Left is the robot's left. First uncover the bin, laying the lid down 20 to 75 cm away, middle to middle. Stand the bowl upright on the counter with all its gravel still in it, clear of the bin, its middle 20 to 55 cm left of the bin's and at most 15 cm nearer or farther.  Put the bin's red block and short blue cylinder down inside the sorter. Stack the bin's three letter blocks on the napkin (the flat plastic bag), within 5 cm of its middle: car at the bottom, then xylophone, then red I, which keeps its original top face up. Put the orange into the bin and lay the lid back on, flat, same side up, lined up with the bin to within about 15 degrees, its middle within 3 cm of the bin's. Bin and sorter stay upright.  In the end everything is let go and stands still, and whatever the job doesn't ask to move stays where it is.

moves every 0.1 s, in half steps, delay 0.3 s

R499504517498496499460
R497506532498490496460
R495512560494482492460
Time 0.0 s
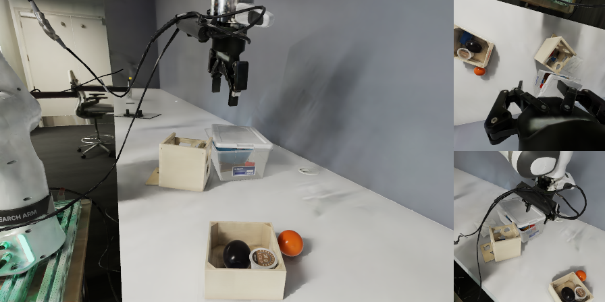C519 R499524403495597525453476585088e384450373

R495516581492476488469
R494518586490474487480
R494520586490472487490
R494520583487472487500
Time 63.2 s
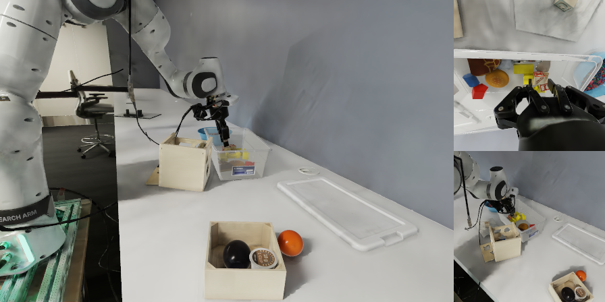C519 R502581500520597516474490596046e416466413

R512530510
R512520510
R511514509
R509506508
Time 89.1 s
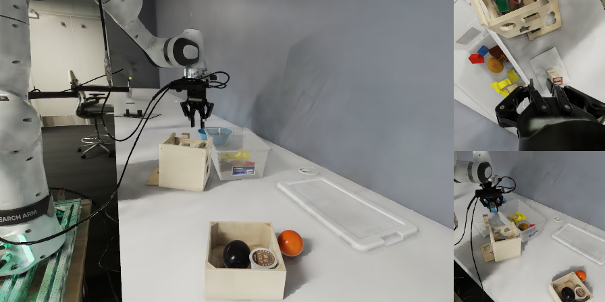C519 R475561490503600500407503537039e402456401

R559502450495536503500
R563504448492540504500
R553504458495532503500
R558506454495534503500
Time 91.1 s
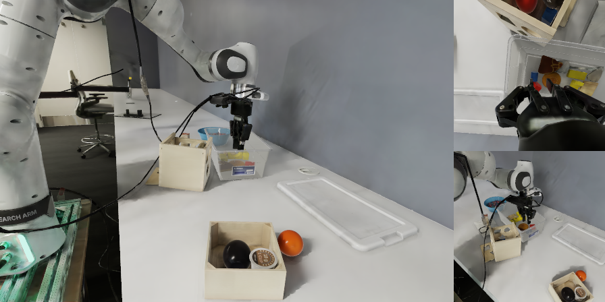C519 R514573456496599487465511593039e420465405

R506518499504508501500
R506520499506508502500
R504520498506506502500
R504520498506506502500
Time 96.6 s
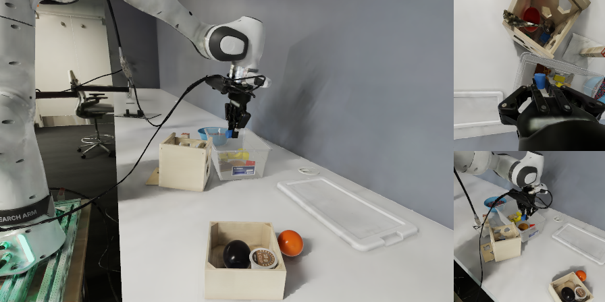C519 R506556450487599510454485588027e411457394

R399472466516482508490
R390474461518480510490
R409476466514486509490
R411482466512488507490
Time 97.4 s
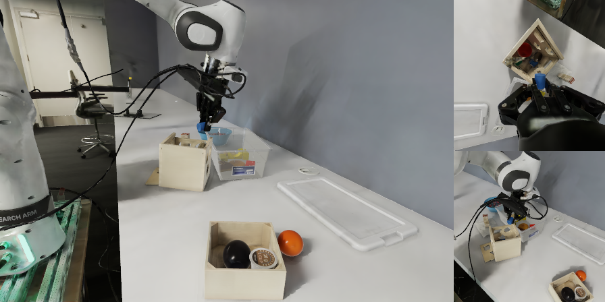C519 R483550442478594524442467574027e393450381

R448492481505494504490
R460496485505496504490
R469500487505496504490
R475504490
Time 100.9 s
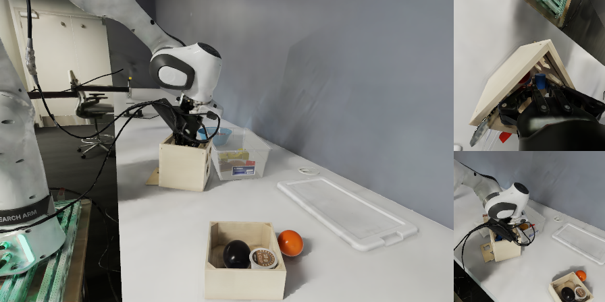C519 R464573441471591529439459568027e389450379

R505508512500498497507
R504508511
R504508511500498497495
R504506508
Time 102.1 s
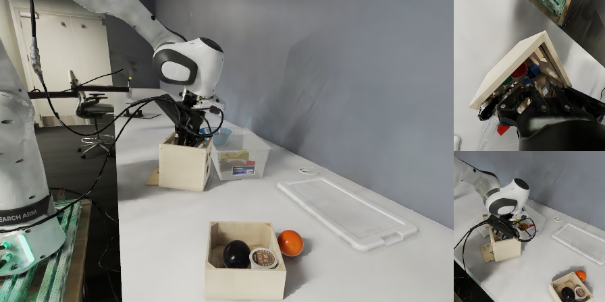C519 R467567443473591530437459566035e389450379

R575466500482528500500
R582498510477532502500
R590514517476536501500
R584520517477534499500
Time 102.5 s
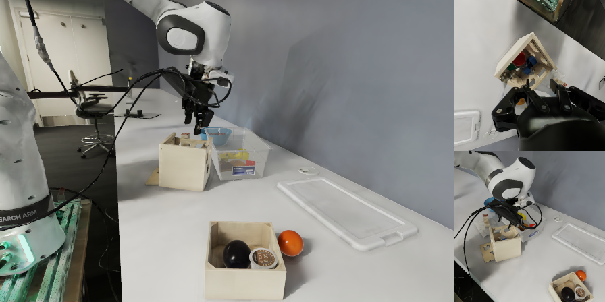C519 R475550441478592532442462572056e385450377

R587524523478536498500
R590526522477540497500
R575518515480534496500
R578520518480536496500
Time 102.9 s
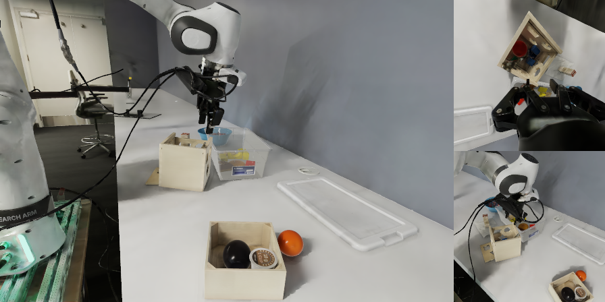C519 R486551445483594528454467583056e392450381

R583522522478542495500
R570516516480534496500
R574522520480536496500
R579528523478540495500
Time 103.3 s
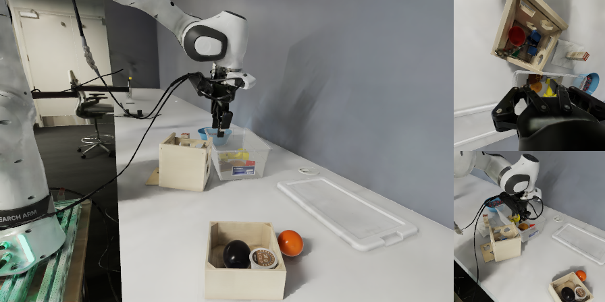C519 R496555449489597523469474592056e400452387

R569522517481534495500
R573530521481534495500
R578536522479538493500
R574534517481534495500
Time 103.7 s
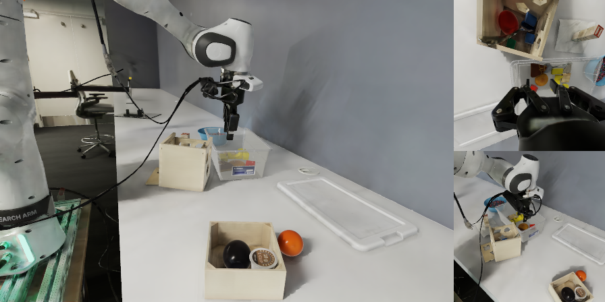C519 R505559453495598517485482597056e407455392

R570542516481532495500
R565544512484530494500
R560542508484528494500
R554536503487524494500
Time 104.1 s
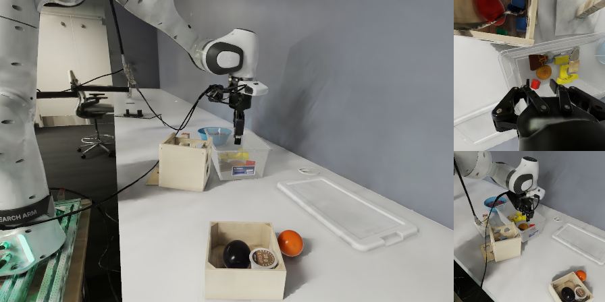C519 R513565458499599511500489599056e414459397

R548528498487520494500
R539516493488516495500
R532510490490512497500
R527508489491510495500
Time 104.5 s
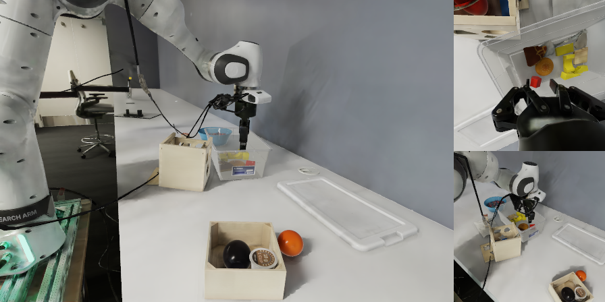C519 R519573461501600507511493599056e420464402

R524508486491510495500
R523510485491510495500
R521510487490510497500
R521512487490510497500
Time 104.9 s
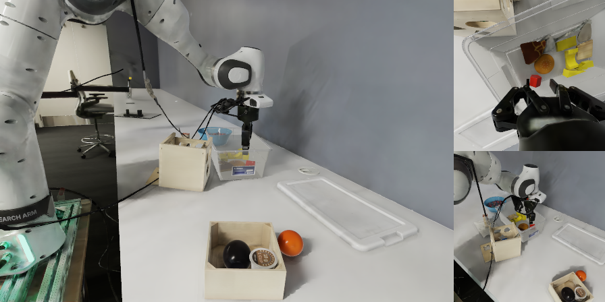C519 R521576462502600505516495599056e423466405

R521506487491508495500
R520500485493506496500
R517494486493504496500
R516490484493504496500
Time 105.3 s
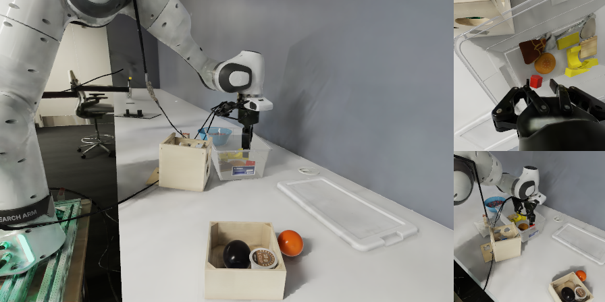C519 R522579462502600504518496598056e424467406

R516490484493504496500
R516490484493504496500
R511492486494504498500
R505496491
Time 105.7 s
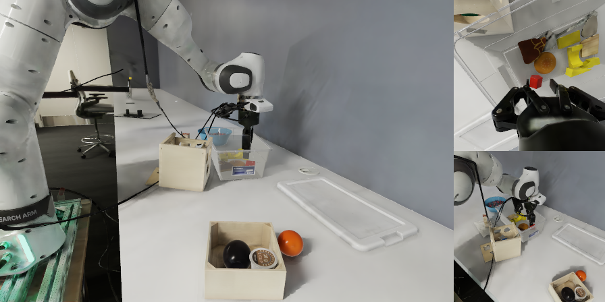C519 R522580462502600503519496598056e425468406

R499500494
R497500497
hold
hold
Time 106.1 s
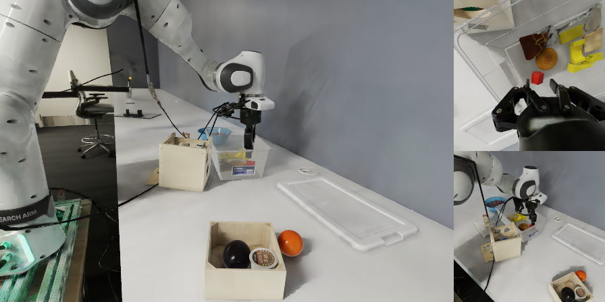C519 R524579461505600501520498598056e425468406

hold
hold
hold
R503512503
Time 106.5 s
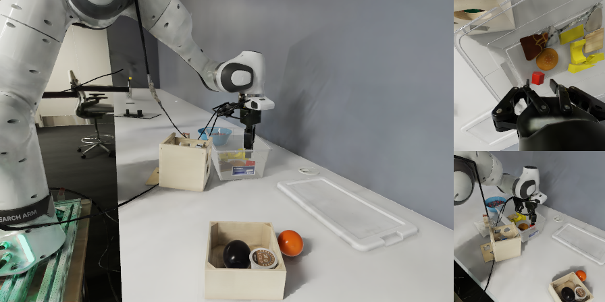C519 R524579461504600500521499598056e425468407

R506524508
R509540508
R512554510
R512554510
R512550510
R511538512
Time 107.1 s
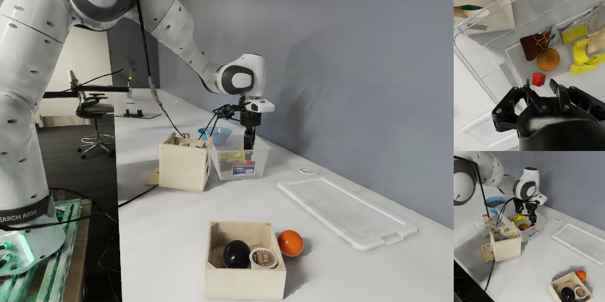C519 R524582460503600499520500598056e426470407

R510528510
R510518510505500497500
R508512509505500497500
R507508511505500497500
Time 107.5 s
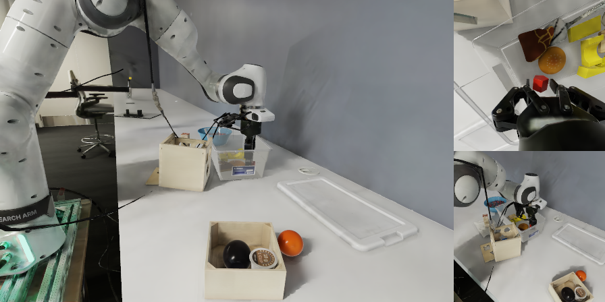C519 R525589460502600498520501598056e429473409

R505504509505500497500
R505502509505500497460
R505502509505500497460
R505502509505500497460
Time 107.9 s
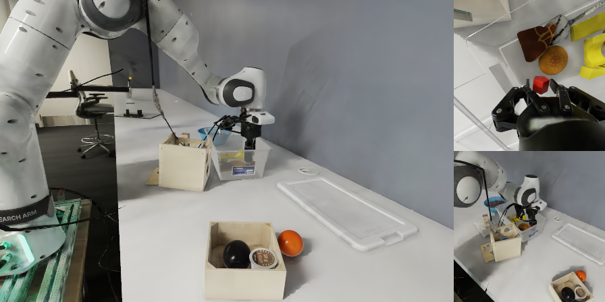C519 R525591461502600498520501598056e429473410

R505502509505500497460
R502504507504500498461
R498504506504500501461
R490496500504500501461
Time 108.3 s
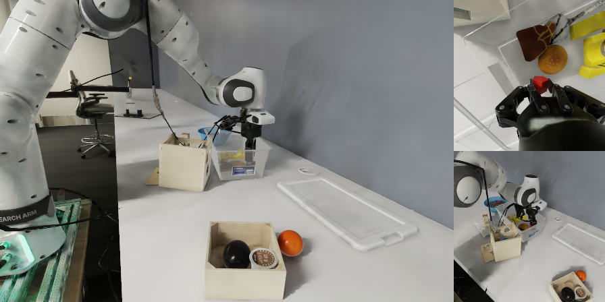C519 R526591461503600499520501598040e429474410

R483488496
R482462493
R481438492
R476396491502500504490
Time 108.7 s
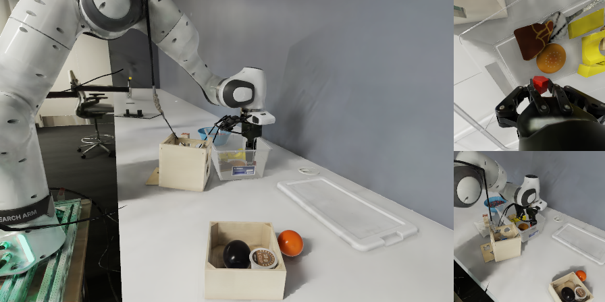C519 R526591462504600500521499598040e429473410

R467362486504502508490
R448342478507504511490
R435338472510504513490
R408354458510506516490
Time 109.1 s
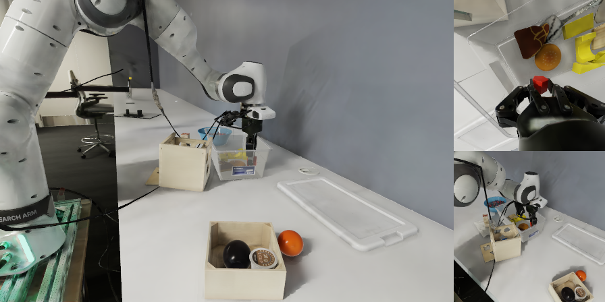C519 R526584462505600501521498598040e427471408

R387376446512506517490
R376412440509506518490
R376438440509506515490
R378456441509504515490
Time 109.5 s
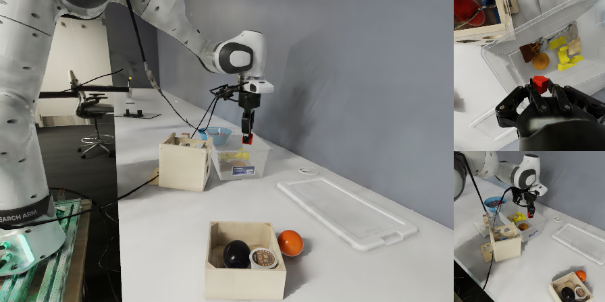C519 R518560460500600507525494597040e417462401

R404474453505504512490
R406478454507504511490
R402480453507504511490
R391480450508506512490
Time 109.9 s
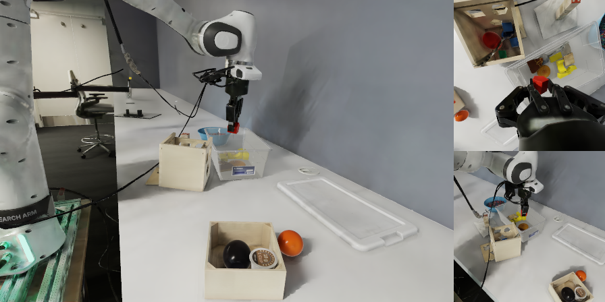C519 R506553455495599511528491596040e408456393

R412482456507504511490
R406480454507504511490
R402482453507504511490
R391484450507504511490
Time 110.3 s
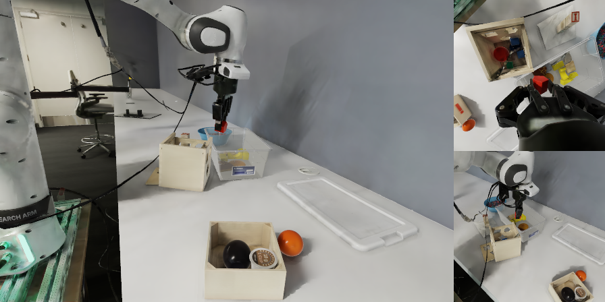C519 R495551451491599514530489595040e400452387

R411486458506504508490
R413488457505504507490
R419492460505504507490
R421494461505504507490
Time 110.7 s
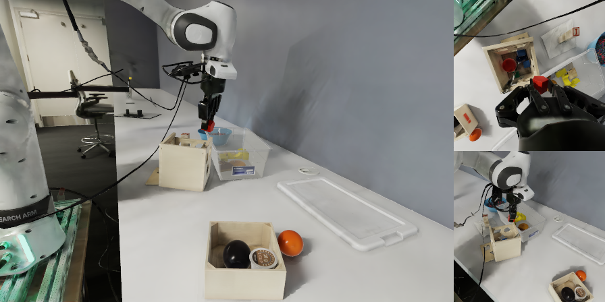C519 R483550446487598518532487594040e391450381

R427496463505504507490
R436496468503504505490
R446494471503504505490
R455498476
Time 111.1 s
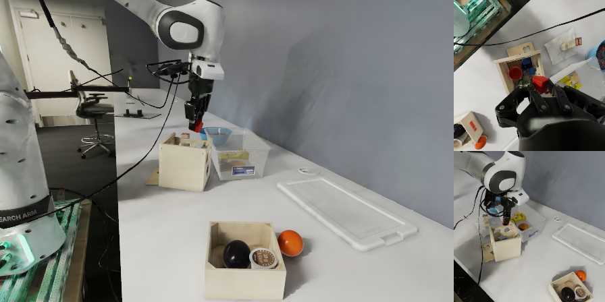C519 R475549443485597520533486593040e384450376

R462502480
R467506481
R470508480
R473510483
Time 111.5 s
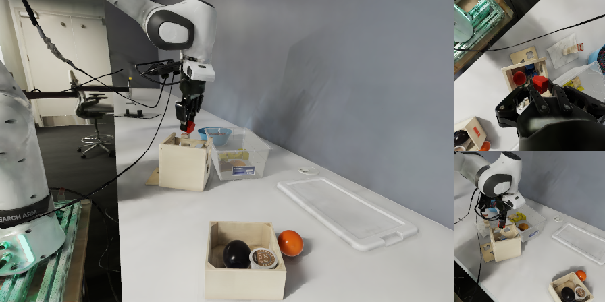C519 R469550441484597521534485593040e379450373

R477506484
R482502488
R486498489
R489496491
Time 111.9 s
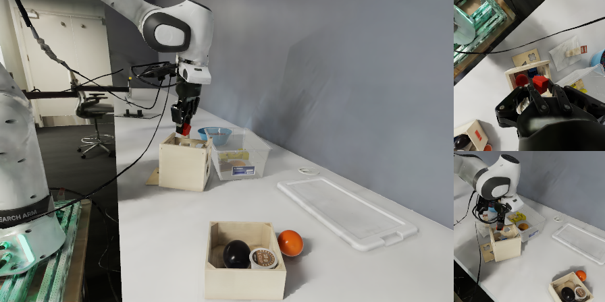C519 R466552440483596521534486593040e378450372

R491496492
R492496491
R492498491
R494498495
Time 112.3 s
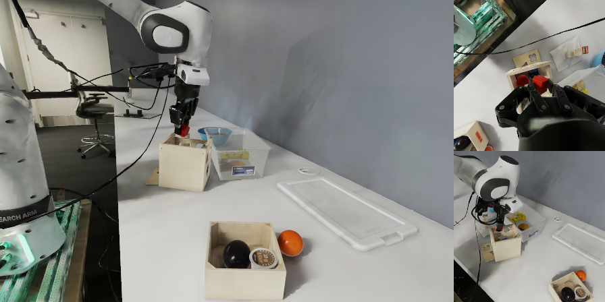C519 R466552439483596521534486593040e377450371

R495498496
hold
hold
hold
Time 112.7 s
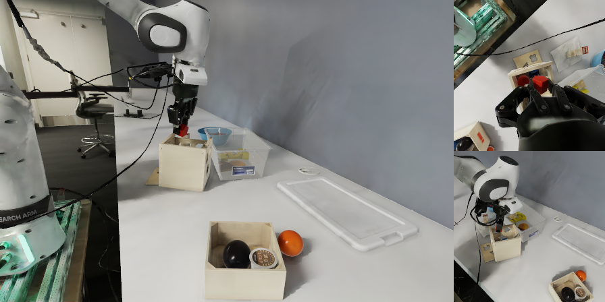C519 R465552438483596522535485592040e376450370

R502502504
hold
hold
hold
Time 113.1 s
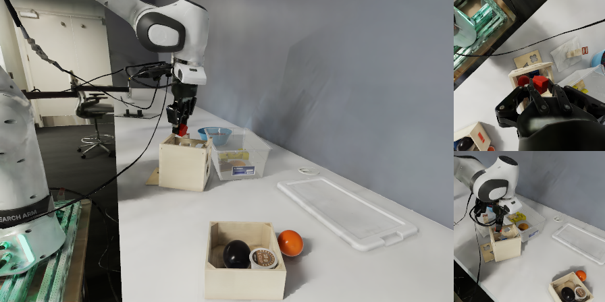C519 R464551438483596522535485592040e375450370

hold
hold
hold
hold
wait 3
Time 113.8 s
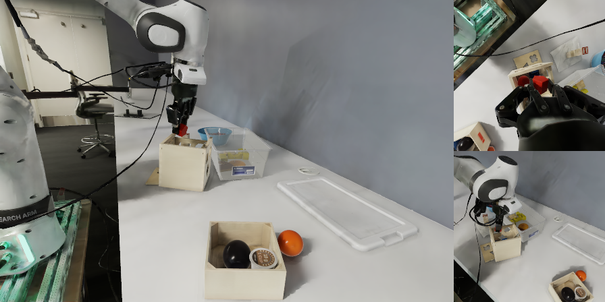C519 R464552438484596522536485592040e375450370

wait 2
R500514500
R500532500500498503490
R495560503
R491584508
R488576505
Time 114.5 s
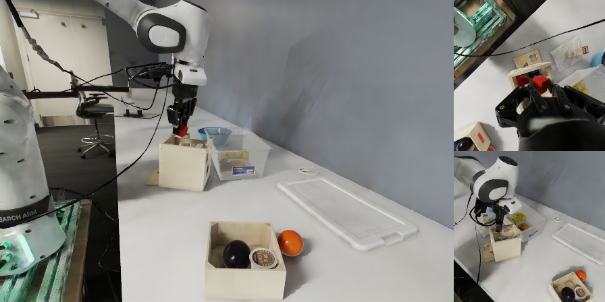C519 R465552438483596522536485592040e376450370

R485568506
R485558506
R486548507
R486542507
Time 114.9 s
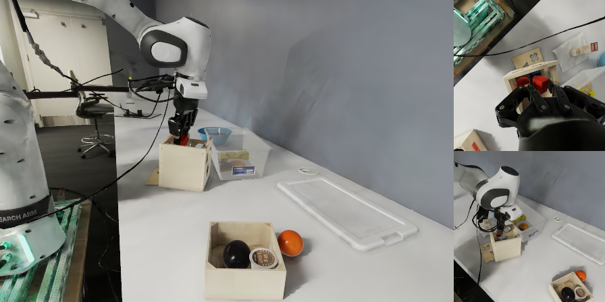C519 R465562439482596521537487592040e380450373

R486530507
R488522505
R487512503501496498514
R489506501
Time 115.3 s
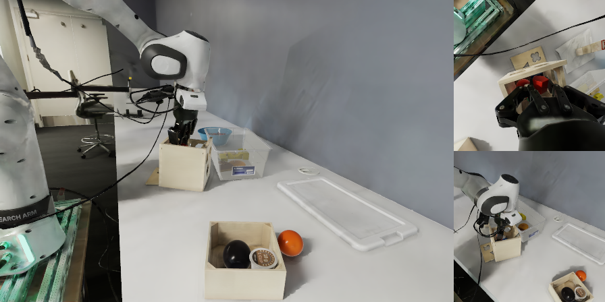C519 R464569440482596521537487592040e383450376

R489504501503496497507
R490504500
R489504501501496498495
R488502498
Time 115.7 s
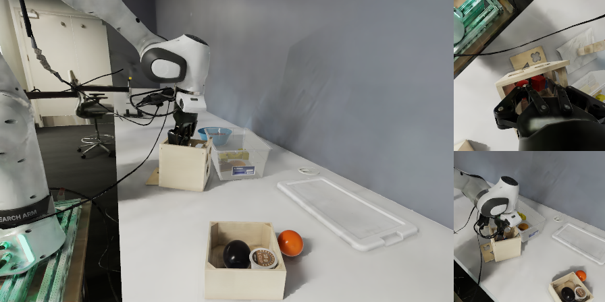C519 R464570441482596521537487592049e384450377

R494480495
R499458492
R508416484
R510380475
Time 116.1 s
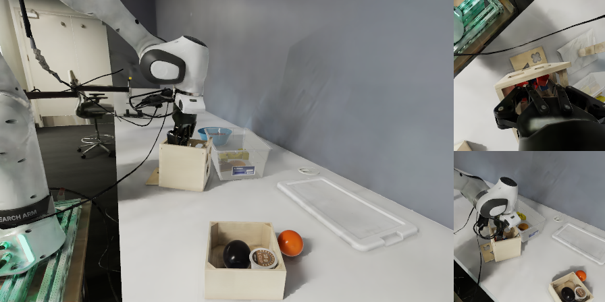C519 R463571441482596521536487592046e383450376

R524376458499498502521
R537386442496498499521
R551428423493498499518
R560464412490496500508
